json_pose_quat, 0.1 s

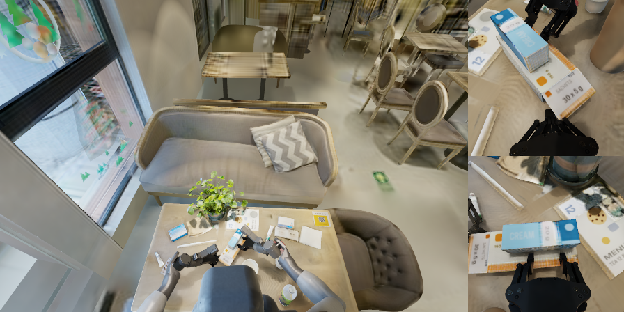R 452 -52 67, 45 56 -70, 78 -62 0, 45. L 384 83 27, 28 -72 -64, -93 -36 0, 0. Camera -54 9 1356, 69 -2 -73, -4 -100 0
{"right": {"position": [0.452, -0.052, 0.067], "rotation": [0.169, -0.830, -0.399, -0.350], "gripper": 0.045}, "left": {"position": [0.384, 0.083, 0.027], "rotation": [0.239, 0.746, -0.512, 0.352], "gripper": 0.000}}

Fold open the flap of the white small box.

{"right": {"position": [0.450, -0.054, 0.063], "rotation": [0.166, -0.833, -0.399, -0.345], "gripper": 0.044}, "left": {"position": [0.377, 0.087, 0.044], "rotation": [0.242, 0.746, -0.512, 0.351]}}
